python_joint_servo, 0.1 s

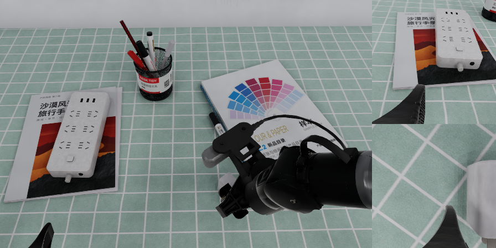R joints 47 95 -47 -13 28 24, 256 -69 40, 25 18 -95, 58 -81 0, 54. L joints -5 -2 0 -8 24 4, 168 276 121, 92 -8 -38, -6 -100 6, 100. Camera 11 33 553, 62 -2 -78, -3 -100 0
right.servo_j([0.821, 1.658, -0.823, -0.224, 0.486, 0.419])
right.gripper.move(0.054)
left.servo_j([-0.079, -0.027, -0.008, -0.134, 0.415, 0.068])
left.gripper.move(0.100)

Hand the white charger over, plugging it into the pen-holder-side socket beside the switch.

right.servo_j([0.810, 1.657, -0.811, -0.221, 0.467, 0.417])
right.gripper.move(0.014)
